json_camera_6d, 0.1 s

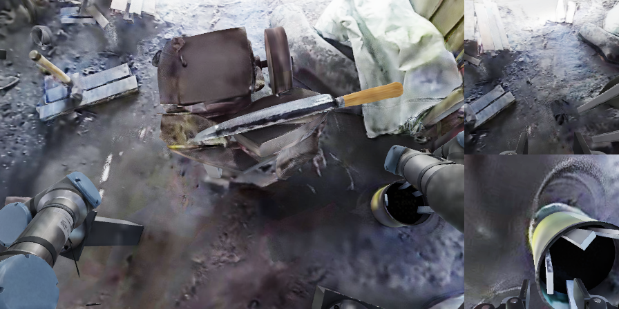R 639 77 1116, 5 37 93, 9 92 -38, 47. L -541 -234 741, 34 -23 91, 91 35 -25, 47. Camera 1431, -14 -26 -96
{"right": {"position": [0.639, 0.077, 1.116], "rotation": [0.994, -0.104, -0.017, 0.090, 0.923, -0.375], "gripper": 0.047}, "left": {"position": [-0.541, -0.234, 0.741], "rotation": [0.260, -0.910, -0.322, 0.906, 0.346, -0.246], "gripper": 0.047}}

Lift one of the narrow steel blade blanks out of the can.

{"right": {"position": [0.639, 0.085, 1.134], "rotation": [0.995, -0.103, -0.015, 0.090, 0.921, -0.378], "gripper": 0.042}, "left": {"position": [-0.542, -0.234, 0.741], "rotation": [0.320, -0.878, -0.357, 0.859, 0.428, -0.282], "gripper": 0.042}}
